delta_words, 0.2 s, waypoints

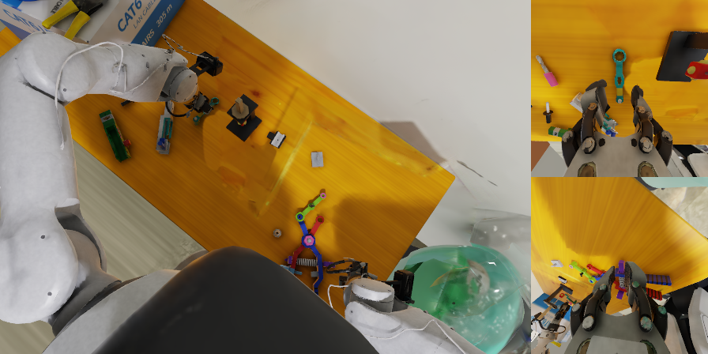R 219 952 -9, 11 96 26, -12 28 -95, 16. L -186 984 468, 12 98 17, 81 0 -59, 40. Camera 1039, 0 97 25, 100 0 0

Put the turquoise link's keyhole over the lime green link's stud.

R right 0 close 1 L right 1 away 1 tipaway 0 close 1
